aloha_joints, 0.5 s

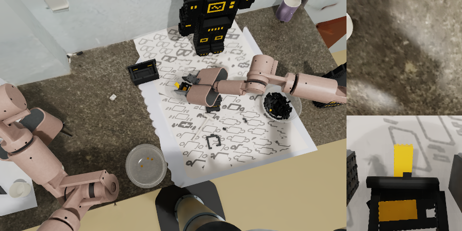R joints -31 73 9 -73 49 35 16, 569 -63 39, 50 53 -69, 73 -68 1, 60. L joints -128 -107 85 -103 25 138 -29, 424 407 122, 0 -2 -100, 66 -75 1, 82. Camera 214 64 833, 29 -7 -96, -25 -97 0
[-2.226, -1.876, 1.475, -1.802, 0.428, 2.410, -0.510, 0.99, -0.540, 1.270, 0.150, -1.282, 0.860, 0.610, 0.284, 0.73]

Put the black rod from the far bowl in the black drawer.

[-2.226, -1.876, 1.475, -1.802, 0.428, 2.410, -0.510, 0.99, -0.550, 1.291, 0.150, -1.241, 0.869, 0.591, 0.262, 0.66]
